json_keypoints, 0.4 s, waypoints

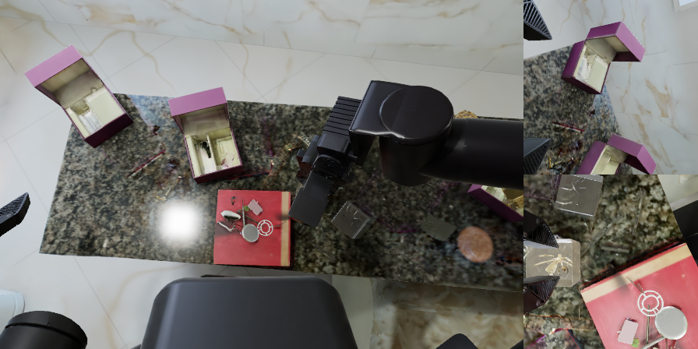R 336 -112 66, 0 0 -100, 38 93 0, 33. L 271 432 184, 75 -33 -58, -41 -91 -2, 103. Camera 143 -13 742, 29 2 -96, 7 -100 0
{"right": {"points": [336.1, -112.1, 185.7, 325.7, -136.7, 65.8, 345.6, -87.7, 65.6]}, "left": {"points": [181.1, 471.0, 253.4, 245.6, 375.7, 183.2, 296.2, 487.9, 185.2]}}

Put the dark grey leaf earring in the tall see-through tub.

{"right": {"points": [336.9, -111.7, 205.4, 326.8, -136.3, 85.4, 346.8, -86.9, 85.4]}}
